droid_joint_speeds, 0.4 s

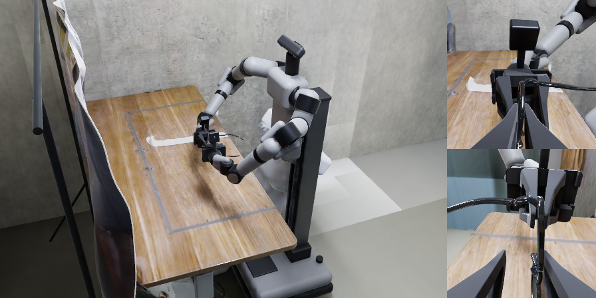R joints -14 61 -45 -111 41 -27 -53, 350 -24 174, -1 100 0, 100 1 4, 34. L joints 59 151 49 -120 101 -51 -49, 361 -1 210, -11 -99 0, -99 11 0, 6. Camera 856 1487 1252, -29 -77 -56, -94 35 0

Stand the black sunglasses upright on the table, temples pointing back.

[0.01, -0.10, 0.02, 0.13, -0.02, 0.00, -0.10, 0.62, 0.00, 0.00, 0.00, 0.00, 0.00, 0.00, 0.00, 1.00]
